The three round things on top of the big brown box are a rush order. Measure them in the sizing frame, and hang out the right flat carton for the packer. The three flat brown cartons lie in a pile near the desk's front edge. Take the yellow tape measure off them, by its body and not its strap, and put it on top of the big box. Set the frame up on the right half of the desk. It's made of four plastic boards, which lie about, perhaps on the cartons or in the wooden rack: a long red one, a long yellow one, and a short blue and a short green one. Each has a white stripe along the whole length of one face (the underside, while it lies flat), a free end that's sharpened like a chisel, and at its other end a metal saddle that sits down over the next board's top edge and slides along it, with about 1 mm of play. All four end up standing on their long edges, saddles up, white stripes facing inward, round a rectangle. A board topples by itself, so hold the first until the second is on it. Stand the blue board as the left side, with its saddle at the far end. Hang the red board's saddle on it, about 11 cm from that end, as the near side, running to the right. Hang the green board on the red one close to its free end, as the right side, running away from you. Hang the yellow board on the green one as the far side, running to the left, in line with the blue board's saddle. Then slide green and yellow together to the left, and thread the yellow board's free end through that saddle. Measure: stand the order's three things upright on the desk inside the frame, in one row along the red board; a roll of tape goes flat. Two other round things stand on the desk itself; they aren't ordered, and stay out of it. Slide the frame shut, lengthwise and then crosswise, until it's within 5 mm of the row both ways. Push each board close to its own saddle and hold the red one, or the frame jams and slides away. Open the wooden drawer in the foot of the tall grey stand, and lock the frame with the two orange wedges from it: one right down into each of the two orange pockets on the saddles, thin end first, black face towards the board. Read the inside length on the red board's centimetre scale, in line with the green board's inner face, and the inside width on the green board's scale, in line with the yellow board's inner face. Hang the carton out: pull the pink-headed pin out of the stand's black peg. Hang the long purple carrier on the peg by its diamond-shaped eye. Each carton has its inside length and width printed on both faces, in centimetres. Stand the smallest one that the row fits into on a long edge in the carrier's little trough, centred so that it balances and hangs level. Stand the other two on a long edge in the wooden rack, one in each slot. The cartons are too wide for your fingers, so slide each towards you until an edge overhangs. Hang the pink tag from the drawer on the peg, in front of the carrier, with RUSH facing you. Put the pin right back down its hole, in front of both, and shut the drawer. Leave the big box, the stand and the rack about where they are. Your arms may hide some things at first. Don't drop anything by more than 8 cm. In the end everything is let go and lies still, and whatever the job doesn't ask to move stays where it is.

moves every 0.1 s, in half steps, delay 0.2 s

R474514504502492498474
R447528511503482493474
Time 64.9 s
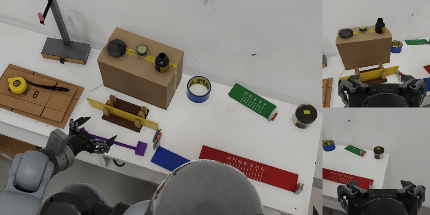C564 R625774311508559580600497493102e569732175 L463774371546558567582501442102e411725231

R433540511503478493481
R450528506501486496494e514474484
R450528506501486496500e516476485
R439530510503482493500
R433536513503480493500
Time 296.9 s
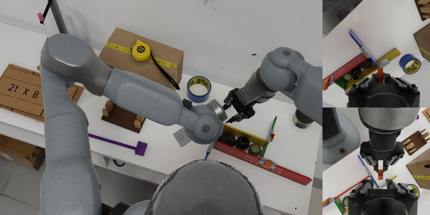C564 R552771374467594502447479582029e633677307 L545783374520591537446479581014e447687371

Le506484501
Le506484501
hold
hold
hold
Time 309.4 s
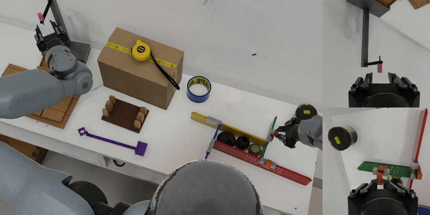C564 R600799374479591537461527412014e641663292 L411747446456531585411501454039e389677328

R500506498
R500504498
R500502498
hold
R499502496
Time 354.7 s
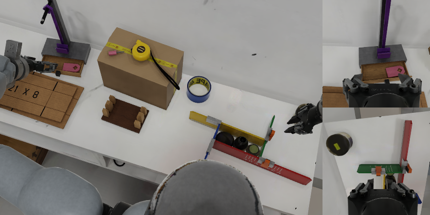C564 R606788373469594513460500408029e638657294 L400803447520576562596497472089e390688329

L480526489488500504500
L484524490488500504500
L485518492492500503500
L484516490492500503500
L486514490494500503500
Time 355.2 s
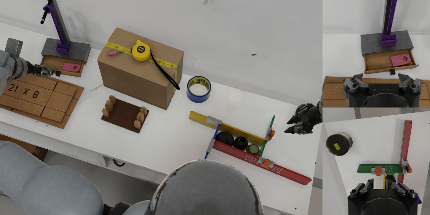C564 R606788373469594513460500408029e638657294 L395811444517585550596498471089e393692334

L491512495494500503500
L491512493494500503500
L491510495
L491512493496500503500
L493508495
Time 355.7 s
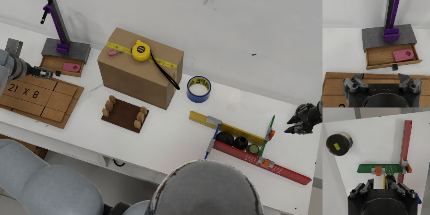C564 R606788373469594513460500408029e638657294 L393814443515587546596499471089e395693336

L498504498
L496502499
hold
hold
hold
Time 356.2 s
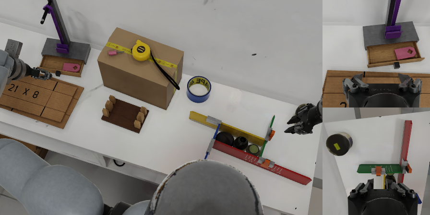C564 R606788373469594513460500408029e638657294 L392815442515588545596499471089e395694337

L498516500
L497528505
L495532505498500500500
L491528506
L490520504
L494516501
L491508485
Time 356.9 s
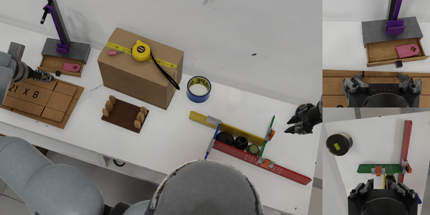C564 R606788373469594513460500408029e638657294 L392822443515589544595499470089e398697340

L487502468
L482500454498500502500
L486502452
L495502456
L493502457
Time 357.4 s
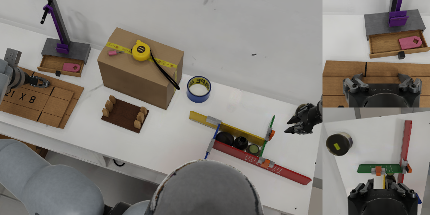C564 R606788373469594513460500408029e638657294 L389823438514589544596500471089e396696337

L491500455
L488498453500502500500
L492452465505508503494
L495410470507512507494
L498394462516518510488
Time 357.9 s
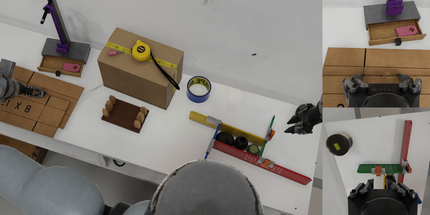C564 R606788373469594513460500408029e638657294 L386821426514589544595501469089e390690328

L505406442521526515488
L503436431520524513488
L508454440520520509488e489440433
L505468442515518508488e499442456
L494478436518516509488
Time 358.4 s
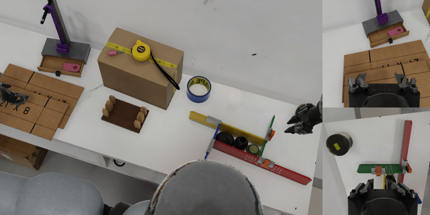C564 R606788373469594513460500408029e638657294 L381800413512583555587518454071e380678303

L489484433520514511488
L488496427516512510488
L489496433520512511488
L486502429524514512488
L490506437518510509488e504482499
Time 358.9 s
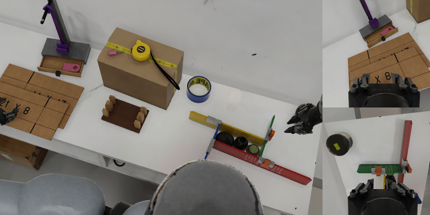C564 R606788373469594513460500408029e638657294 L379795398512573567578535448052e380667293

L486508441520508511488e502494510
L489506443529512516488
L491516443529510518488
L492512461530508519490
L496512478530508521494
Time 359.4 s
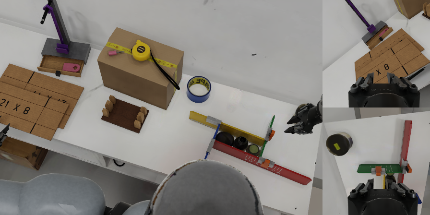C564 R606788373469594513460500408029e638657294 L375795383512557581566557451032e381666294

L495516485528508524500
L499520494527508526500e513576591
L500524498527508528500e560610679
L502530502527508528500
L508542501526510532500e521610531
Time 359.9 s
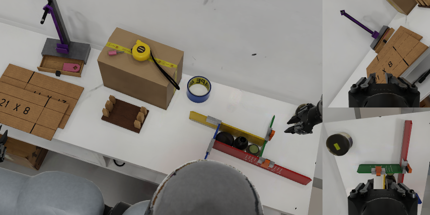C564 R606788373469594513460500408029e638657294 L374798379508535593549580466024e382681310

L499552492530508536500e493616444
L498562490537508541500e483634397
L487570484540506544500e488650376
L465566471540500546500e493652361
L443556463538496546500e501640360
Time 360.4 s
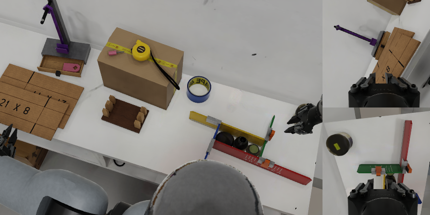C564 R606788373469594513460500408029e638657294 L382806383513523596533591474024e387700321

L429532461527492538500e499594385
L434518470517492530500e506564416
L465510494511498518500
L491510508510502511500
L496510503508502509500
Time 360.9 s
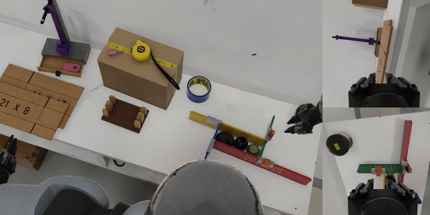C564 R606788373469594513460500408029e638657294 L377817378511507599510599492024e388722301

L495506505508502509500
L497508505507502507500e513532469
L497508505507502507500e515532469
L490508502505500507500
L492504501503500506500
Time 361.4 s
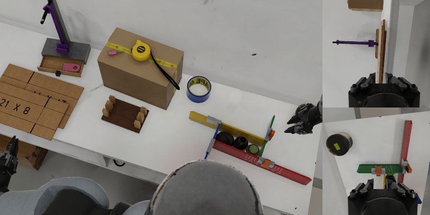C564 R606788373469594513460500408029e638657294 L377820379513502599503600498024e392731296

L497498505
L499496504
L501496504
L501496504
L500498502
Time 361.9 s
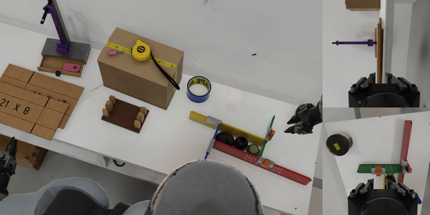C564 R606788373469594513460500408029e638657294 L376822378513501599500600499024e394735294

hold
L504496524502502500500
L508494539502504500500
L507492543
L503494532502504500500
L502496526e505508491
L501498520e502506488
L494496515
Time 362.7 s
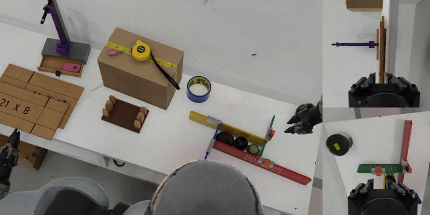C564 R606788373469594513460500408029e638657294 L378821386516500599501600500024e396736297

L498498514
L501498516
L502498514
L502498512e500502490
L502498514e500502488
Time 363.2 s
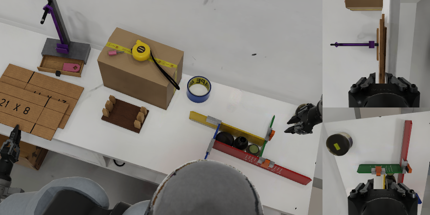C564 R606788373469594513460500408029e638657294 L378821390516500599501600500024e396737296

L495498507
hold
L498500500500500500476
L500500500500500500476
L500500500500500500485
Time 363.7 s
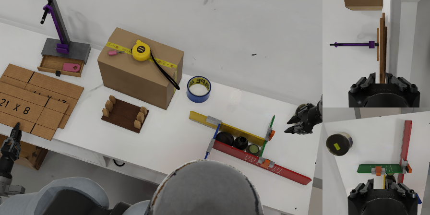C564 R606788373469594513460500408029e638657294 L378820392516499599501600501020e396737295

L500500500500500500494
L500500502500500500494
L500500502500500500494
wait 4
L506452501498500500494
L512406502494500501494
L550392510486504500494
L591414511475506498494e447320559
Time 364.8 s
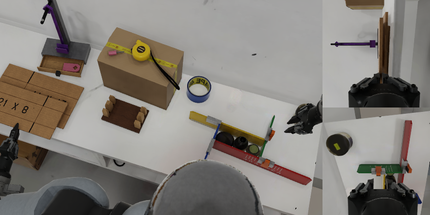C564 R606788373469594513460500408029e638657294 L377815392515501599499600499007e393729296

L614434504467506499494e482324598
L618438505466504504494
L614456502470502503494
L598474492472502505494
L579482487473500507494
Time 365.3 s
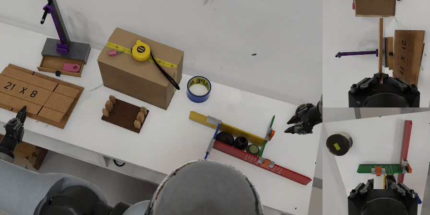C564 R606788373469594513460500408029e638657294 L394793397515523596493597478007e385686319

L556484493484500503494
L556486495484500503494e531448527
L556484495479498508494e539432526
L576468506479500508494
L554482497487498504494
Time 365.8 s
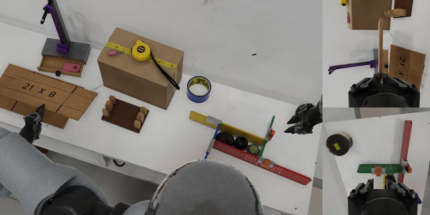C564 R606788373469594513460500408029e638657294 L410788396513541590488591460007e399667339

L554486495487498504494
L560484496479498508494
L582470507479502506494
L555482499487500504494e530452499
L552486498487500504494e525458494
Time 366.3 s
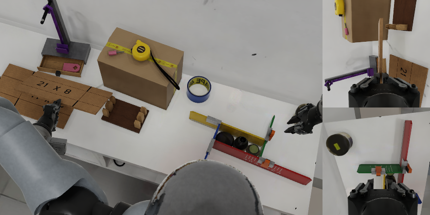C564 R606788373469594513460500408029e638657294 L425783397508556583483582446007e411651345

L561484500481498507494
L581472509481500507494
L555482501487500504494
L553482501487500504494
L559482500481498507494
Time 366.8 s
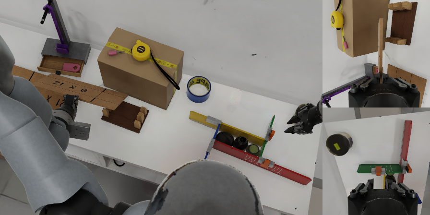C564 R606788373469594513460500408029e638657294 L439779398503568573480572434007e422637345

L581472509481502505494
L553484503487502504494
L550482506485502507494
L557484503477500508494
L574470516481504507494
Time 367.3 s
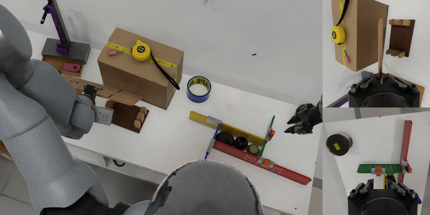C564 R606788373469594513460500408029e638657294 L453775397499579561477560423007e434626342

L567474515475502510494e579462489
L565478514473502510494e584468492
L550480520483504507494
L534490511479504508494
L533494505467506509494
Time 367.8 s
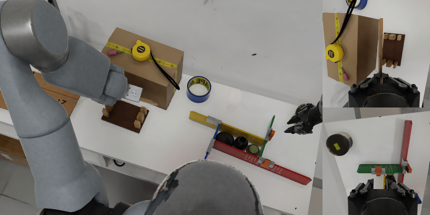C564 R606788373469594513460500408029e638657294 L468770398493590542472539412007e451618340

L529498518467508509494
L516504526469508509494
L508514521483504505494e504530534
L508514525e486526527
L504518510498500500494
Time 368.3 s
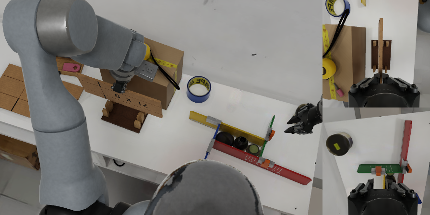C564 R606788373469594513460500408029e638657294 L474771399487598516465511407007e461619344

L503514506
L501512506
L503512506
L503512506e490514514
L503510506e488514512
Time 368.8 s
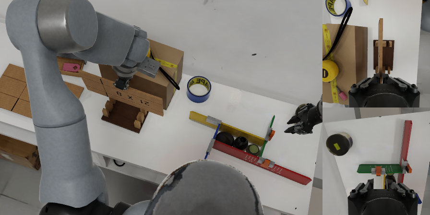C564 R606788373469594513460500408029e638657294 L475774402487598515465510407007e460623348

L500508502
hold
hold
hold
hold
